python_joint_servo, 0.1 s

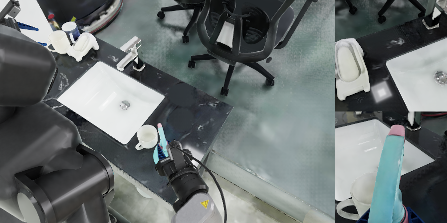R joints 23 -35 -29 -116 68 -77 11, 264 -237 140, 47 81 -35, 87 -50 1, 31. L joints 17 51 54 -121 -85 -78 -65, 335 410 258, 74 -32 -59, -39 -92 1, 101. Camera 2 -434 900, 43 30 -85, 56 -83 -1
right.servo_j([0.410, -0.609, -0.507, -2.020, 1.188, -1.339, 0.199])
right.gripper.move(0.031)
left.servo_j([0.305, 0.891, 0.948, -2.120, -1.489, -1.361, -1.138])
left.gripper.move(0.101)

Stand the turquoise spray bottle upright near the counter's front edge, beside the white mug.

right.servo_j([0.431, -0.628, -0.471, -2.005, 1.166, -1.297, 0.159])
right.gripper.move(0.000)
